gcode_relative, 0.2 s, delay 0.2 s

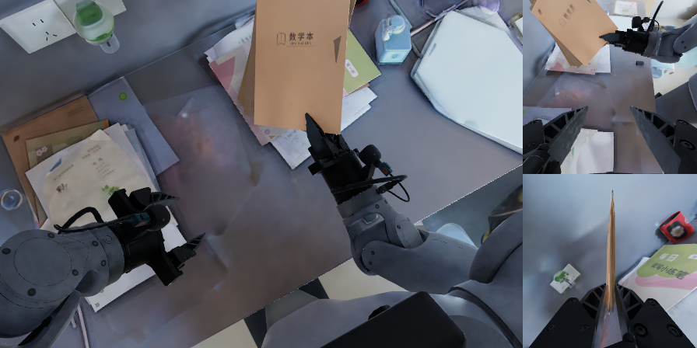R 320 -179 144, 100 0 2, 2 -69 -72, 8. L 253 83 199, 10 -60 -79, -99 -16 0, 66. Camera 133 17 837, 20 -11 -97, -47 -88 0

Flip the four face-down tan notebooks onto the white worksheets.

T1 G91 G1 X2.7 Y-0.5 Z-10.8 A5.1 B1.0 C-1.0 S0.0
T2 G91 G1 X0.0 Y0.0 Z0.0 A0.0 B0.0 C0.0 S66.6
